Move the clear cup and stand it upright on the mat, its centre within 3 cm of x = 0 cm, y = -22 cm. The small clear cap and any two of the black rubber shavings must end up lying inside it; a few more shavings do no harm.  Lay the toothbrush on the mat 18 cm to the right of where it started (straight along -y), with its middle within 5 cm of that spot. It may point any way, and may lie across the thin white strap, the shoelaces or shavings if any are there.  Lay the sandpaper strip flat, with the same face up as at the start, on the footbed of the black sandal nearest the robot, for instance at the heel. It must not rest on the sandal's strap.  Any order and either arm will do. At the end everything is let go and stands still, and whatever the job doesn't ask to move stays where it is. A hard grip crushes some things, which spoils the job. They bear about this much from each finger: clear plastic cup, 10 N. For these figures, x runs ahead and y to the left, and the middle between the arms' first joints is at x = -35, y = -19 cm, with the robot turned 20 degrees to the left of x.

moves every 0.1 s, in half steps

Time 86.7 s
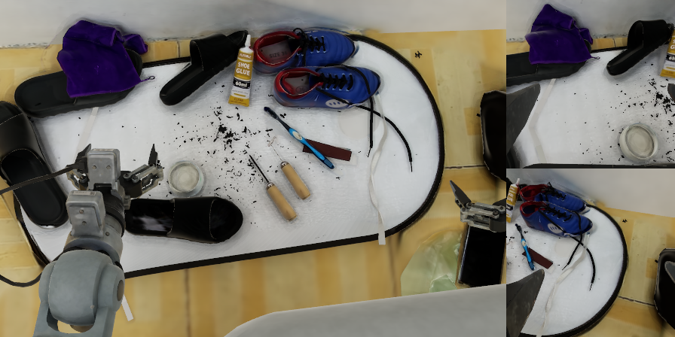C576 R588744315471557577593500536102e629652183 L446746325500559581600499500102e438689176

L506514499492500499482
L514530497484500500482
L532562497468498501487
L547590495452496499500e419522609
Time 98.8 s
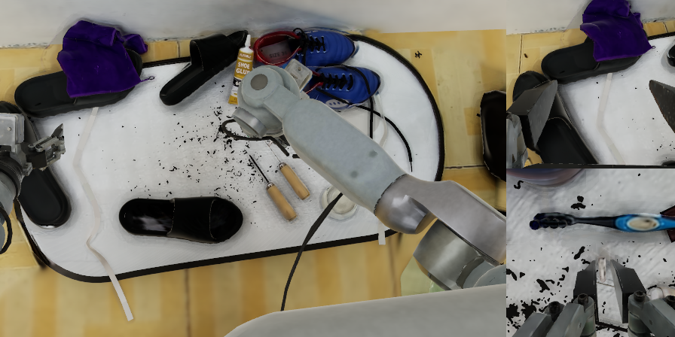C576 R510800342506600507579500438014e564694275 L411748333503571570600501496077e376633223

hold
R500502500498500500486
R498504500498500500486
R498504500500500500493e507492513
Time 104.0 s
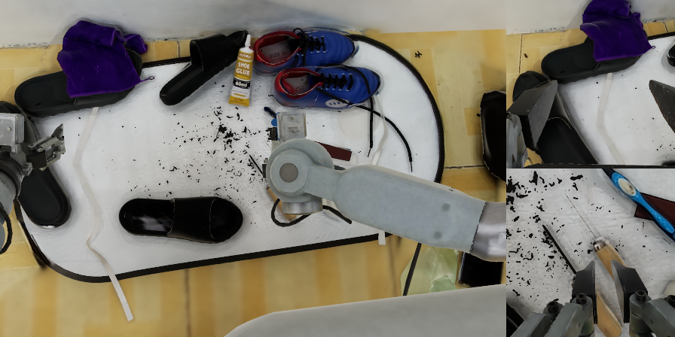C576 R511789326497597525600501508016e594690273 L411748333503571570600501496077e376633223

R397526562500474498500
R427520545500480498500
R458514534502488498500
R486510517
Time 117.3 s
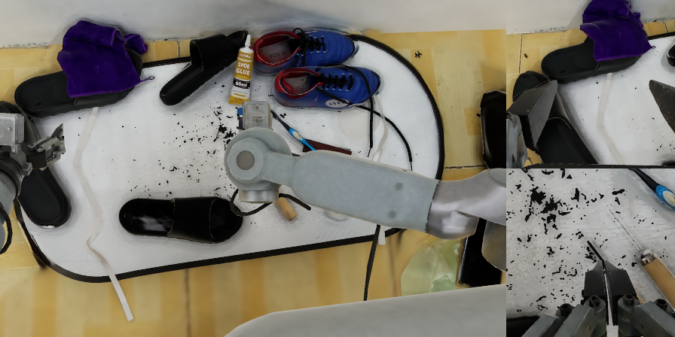C576 R505788328500597526600499502003e586688280 L411748333503571570600501496077e376633223

R620476447500464500500
R618472443500462502500
R618478445500462502500
R616486445498464500500e622430462
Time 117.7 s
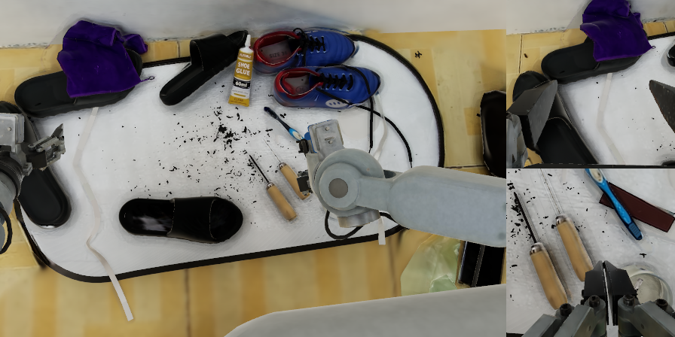C576 R530784319493596525596500529003e614678275 L411748333503571570600501496077e376633223

R584516458498476500500e573456471
R551542471498488502500
R524552482
R517552494
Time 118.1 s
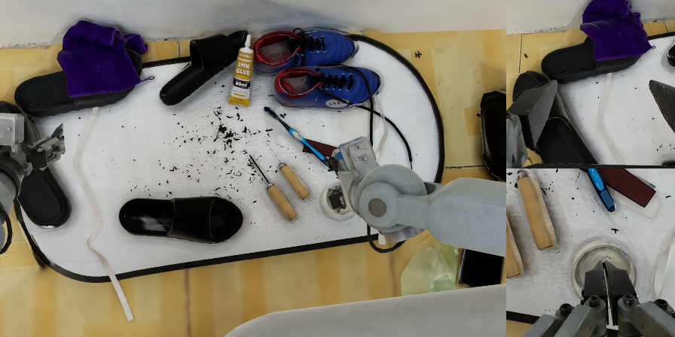C576 R540791314490597524593501537003e622673271 L411748333503571570600501496077e376633223

R502540496
R502532496
R504518498500500498512
R502508498500500498512e495496514
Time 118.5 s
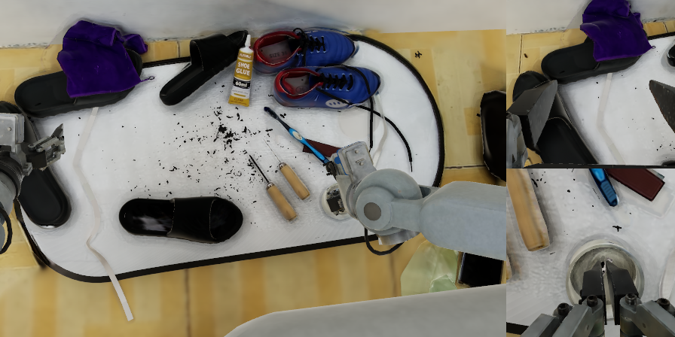C576 R540796314490597524593500537009e620675272 L411748333503571570600501496077e376633223

R500504498500500500509e499494514
hold
hold
hold
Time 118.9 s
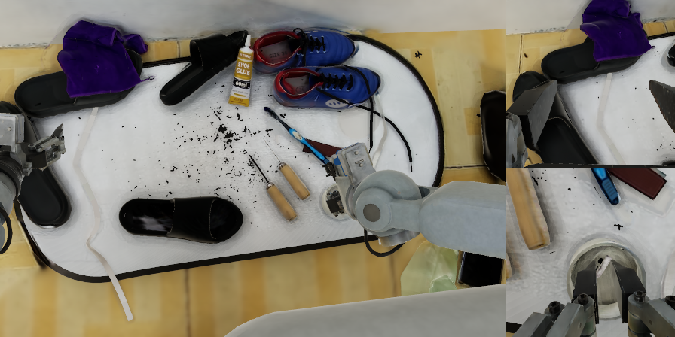C576 R540796314490597524593500537014e620674273 L411748333503571570600501496077e376633223

hold
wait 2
R500474500
R500448500
R486442519502488500500
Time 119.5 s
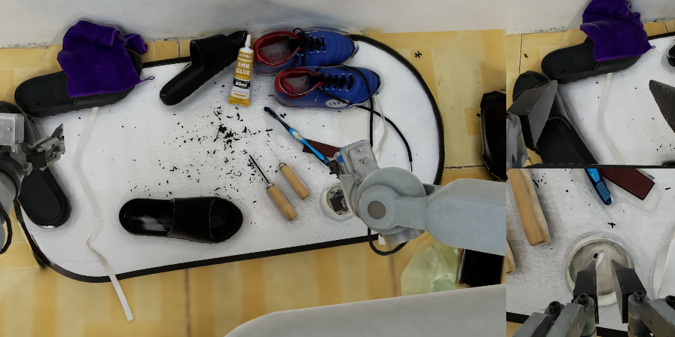C576 R540791314491597523592500538014e621672274 L411748333503571570600501496077e376633223

R473450533502478502500
R455476568502470502518
R445500593502462500518
R443510609502462498513e428474595
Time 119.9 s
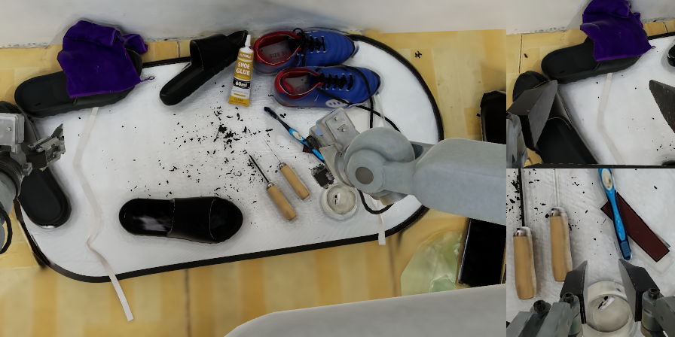C576 R529787327483597520581502559030e616669283 L411748333503571570600501496077e376633223

R451512610502464496500e422464601
R471508590504472496500
R488506559502484496500
R500508522500492496500
